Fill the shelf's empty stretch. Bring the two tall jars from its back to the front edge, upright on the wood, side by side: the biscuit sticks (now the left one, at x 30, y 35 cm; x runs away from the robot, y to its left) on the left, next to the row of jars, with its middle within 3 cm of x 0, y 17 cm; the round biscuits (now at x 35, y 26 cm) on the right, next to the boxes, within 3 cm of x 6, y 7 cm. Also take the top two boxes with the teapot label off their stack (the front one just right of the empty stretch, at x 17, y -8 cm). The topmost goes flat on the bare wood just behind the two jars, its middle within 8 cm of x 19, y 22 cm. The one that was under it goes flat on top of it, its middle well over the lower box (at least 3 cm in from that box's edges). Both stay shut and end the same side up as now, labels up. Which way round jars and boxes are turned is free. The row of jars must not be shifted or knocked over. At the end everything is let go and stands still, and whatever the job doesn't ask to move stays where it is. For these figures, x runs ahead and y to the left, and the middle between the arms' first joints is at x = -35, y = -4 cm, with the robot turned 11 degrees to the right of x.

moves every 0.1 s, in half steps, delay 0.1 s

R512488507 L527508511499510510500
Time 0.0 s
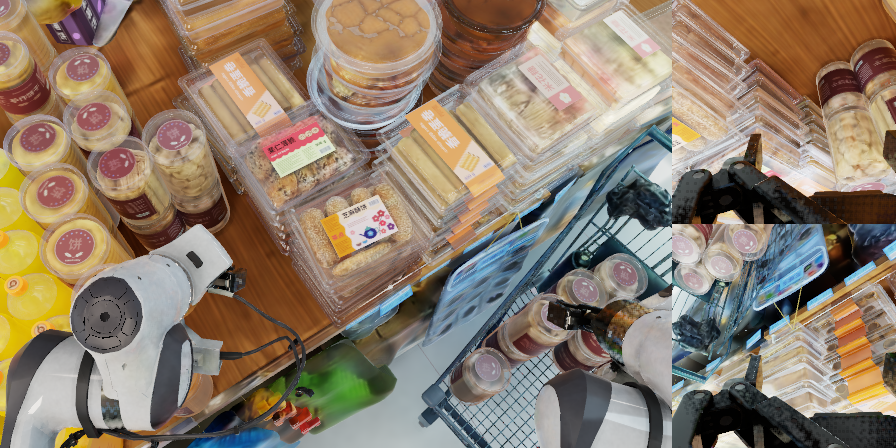C565 R594714314504589546401499511088e559667168 L451713330503589546401498511088e445669181

R521474515 L553514521499520520500
R523474515 L553514523499516518500
R521478513 L547512522499514518500
R523474513 L551512521501518522500
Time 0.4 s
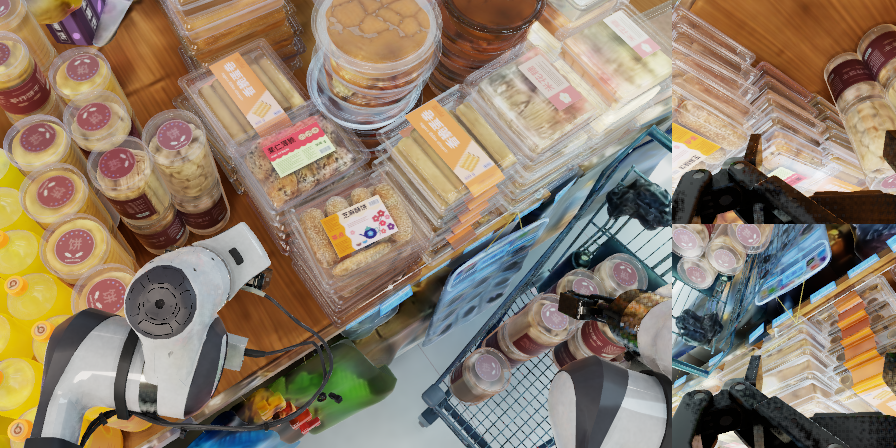C565 R597709317504588546401499511088e560664171 L459715333498589546403487522088e444664185

R521476511 L553514519499516518500
R523478513 L549512523499514518500
R523476515 L549510525499520522500
R521476513 L551512521499516518500
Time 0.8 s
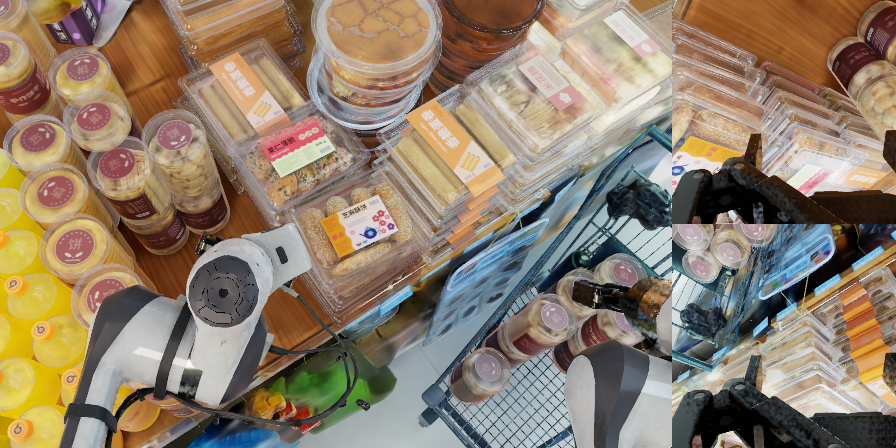C565 R602704320505588547401499511088e562660175 L471718338490588547412471536088e445658192

R521476513 L549514523499514518500
R523474513 L551510523501518522500
R521476511 L551512517499514518500
R510490507 L549516521499514516500
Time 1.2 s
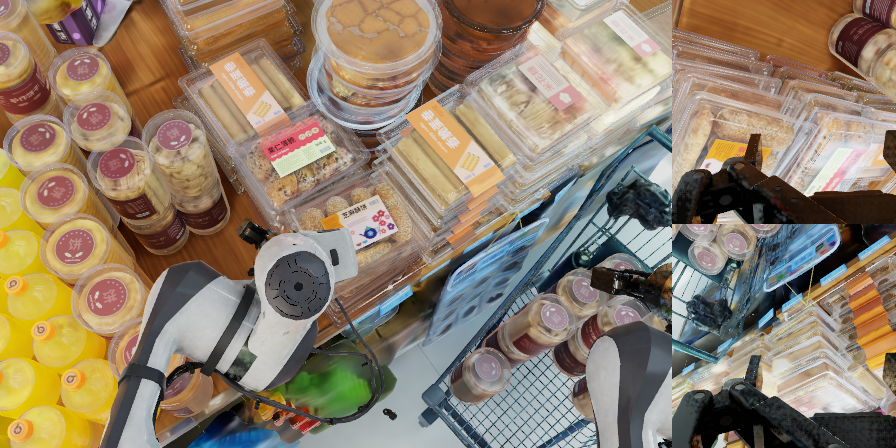C565 R606699322505588547401499511088e563657178 L480720341484587547420461545088e448653199

L551514521499520518500
L547514514499514514500
L543514516497512512500
L549514519499516516500
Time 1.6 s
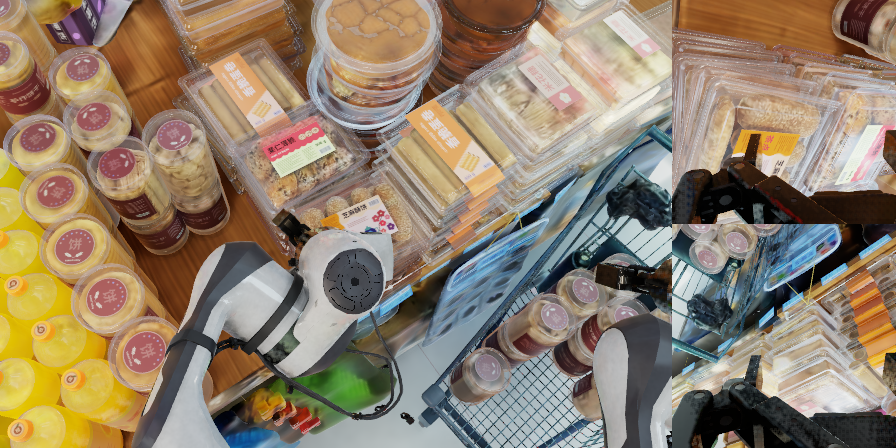C565 R606699323504589546401499511088e563656180 L490723345480585548431453555088e452648208

L565522517499518518500
L565524519499516516500
L559522519497516516500
L563524515497516516500
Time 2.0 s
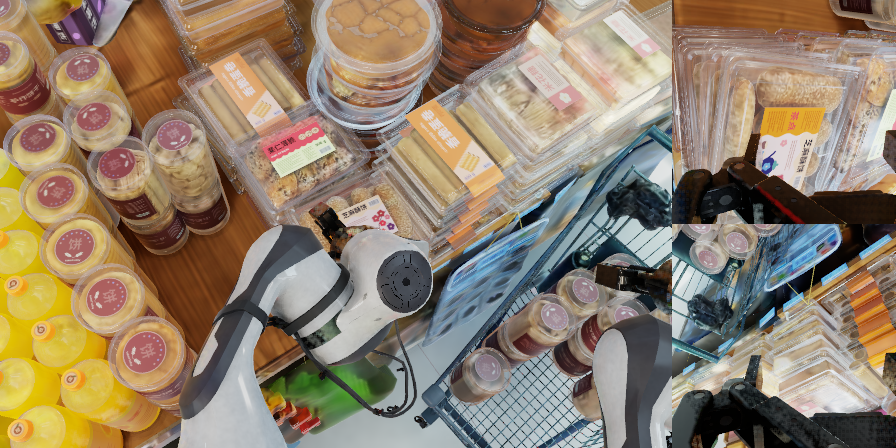C565 R606699323504589546401499511088e563657180 L502728348477583550444447563088e456645216

L547520512497512510500
L536514510500510508500
L530512508500508508500
L536514506500508508500
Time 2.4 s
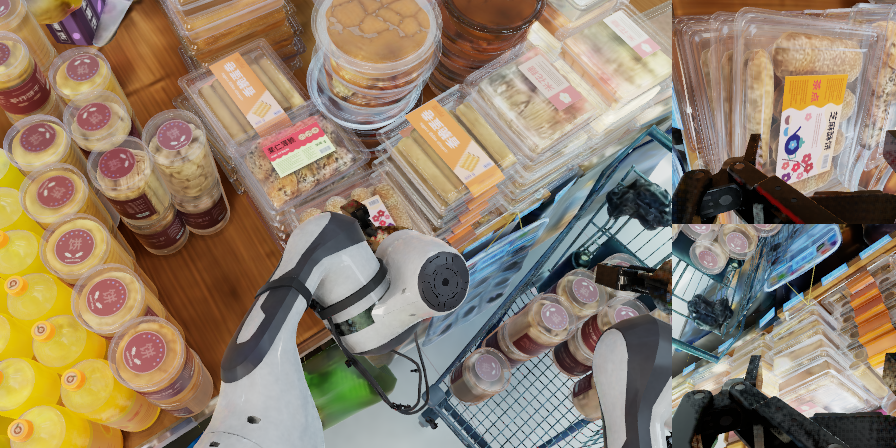C565 R606699323504589546401499511088e564657180 L511731350475582551454444569088e460643224

L528512509498506506500
L520508507498504504500
L516506505500504504500
L514504503
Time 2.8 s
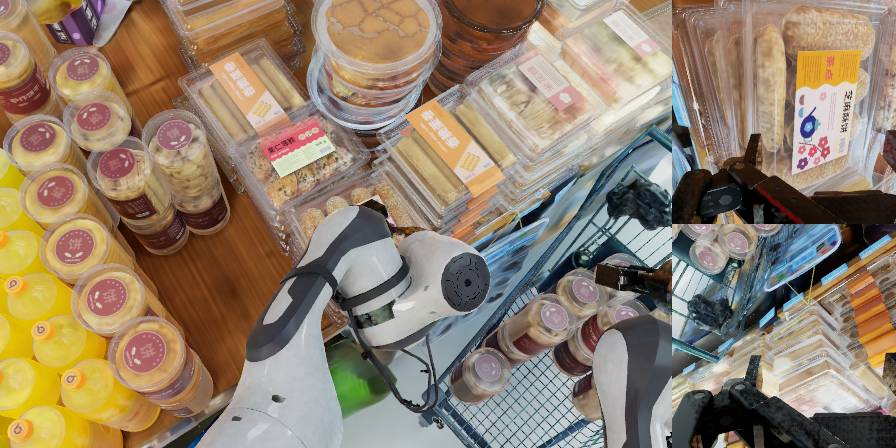C565 R606699323504589546401499511088e564657180 L517734351475582551459443571088e462642230

L514506503500504502500
L514508503
L514508505498504504500
L510504505
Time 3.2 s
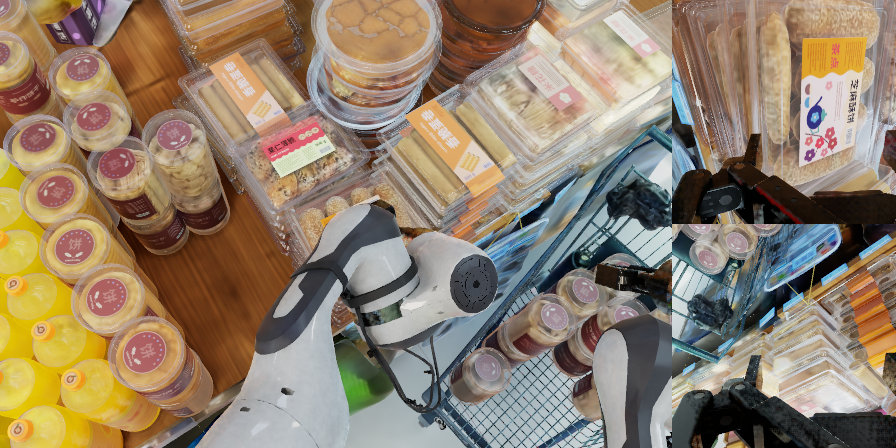C565 R606699323504589546401499511088e564657180 L519735351475582551462443573088e463642232

L506500502
hold
hold
hold
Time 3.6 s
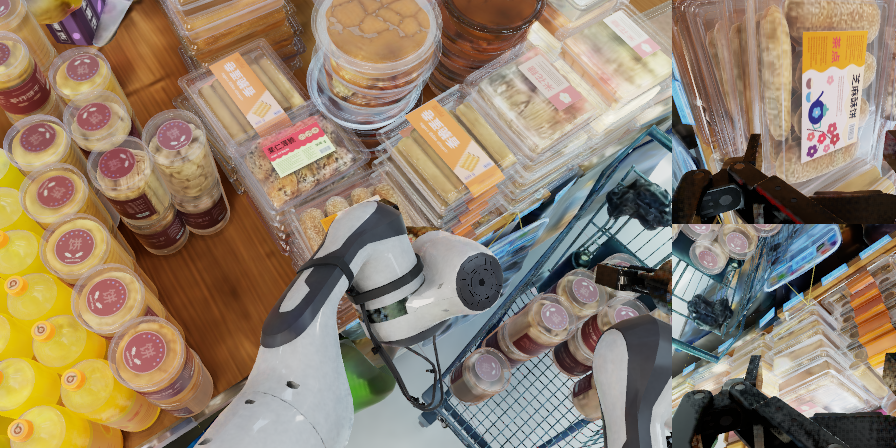C565 R606699323504589546401499511088e564657180 L520735351474582551463443573088e464642234

L498530500
L496560500
L500566500
L500558504
L500552502
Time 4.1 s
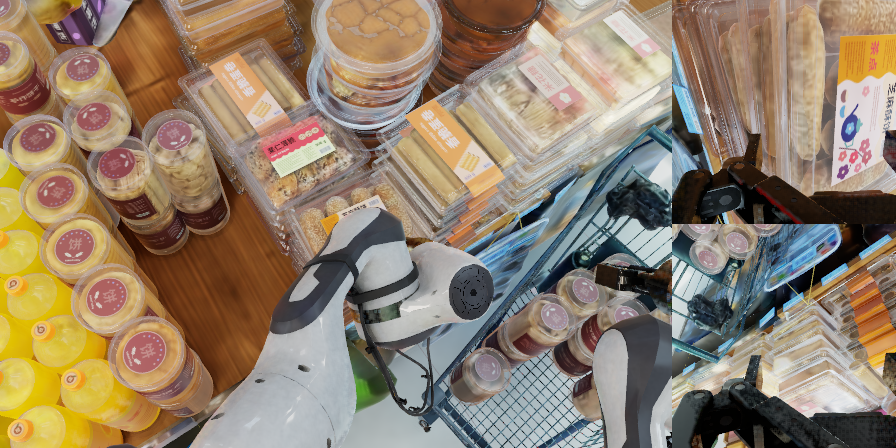C565 R606699323504589546401499511088e564657180 L520745351474582551463443573088e465642238

L500552500
L502538502
L502516502
L502518496
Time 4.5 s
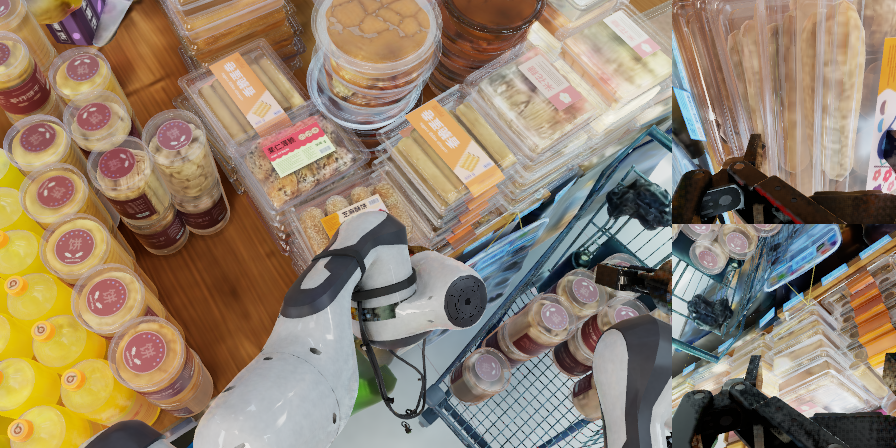C565 R606699323504589546401499511088e564657180 L520753351474581552463442573088e466642242

L509516482
L516514467
L516514467
L514514465
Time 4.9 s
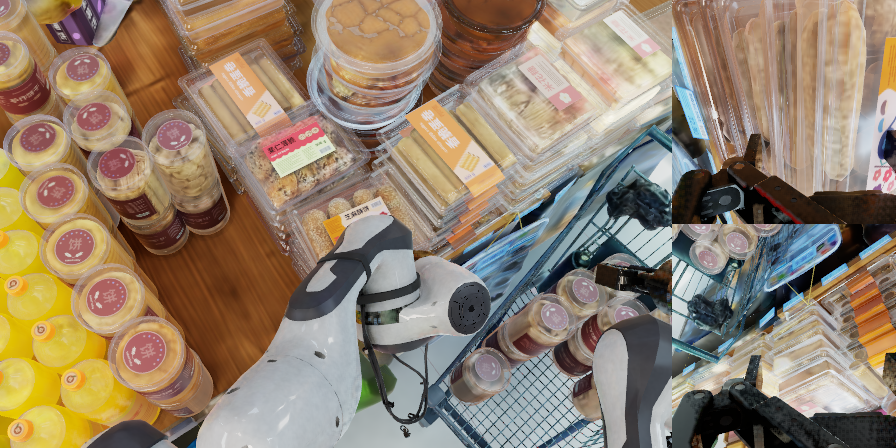C565 R606699323504589546401499511088e564657180 L521753349474581552464441572088e467642242

L510514470
L512514467
L509514472
L507514476
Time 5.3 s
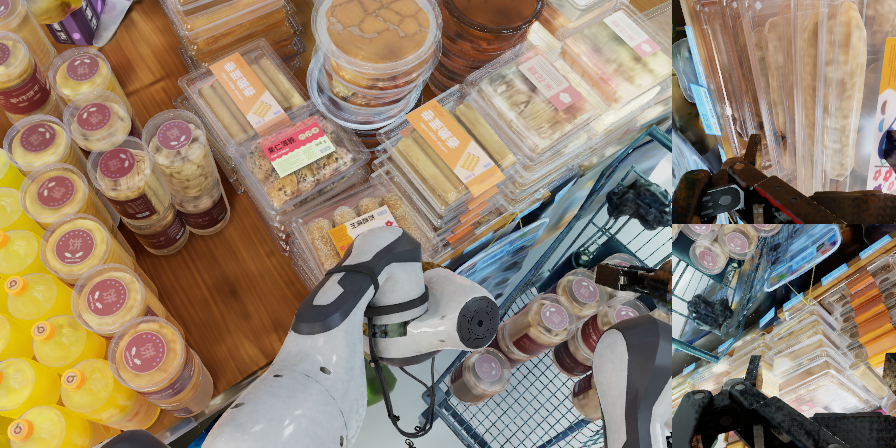C565 R606699323504589546401499511088e564657180 L523753345474581553464441572088e466642240

L505514480
L507514474
L509514472
L509512474
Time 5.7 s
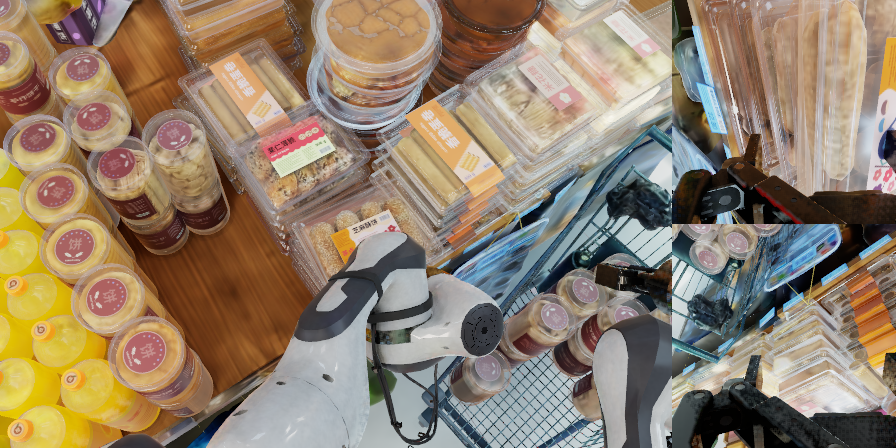C565 R606699323504589546401499511088e564657180 L524753343474581552464441572088e466642238

L507512478
L503512484
L501512488
L501512488
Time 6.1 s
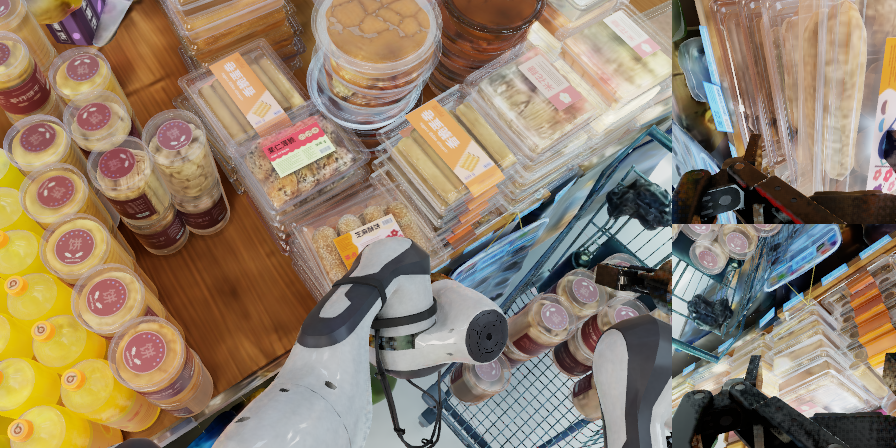C565 R606699323504589546401499511088e564657180 L525753341474581552464441573088e466642237

L501512488
L501512490
L501512490
L501512490
L501512490
L501512490
L501512490
L501512490
L501512490
L501512490
L501496490
L501480490
L502482494512500505500
L502488504525500511500
L504504506533500516500
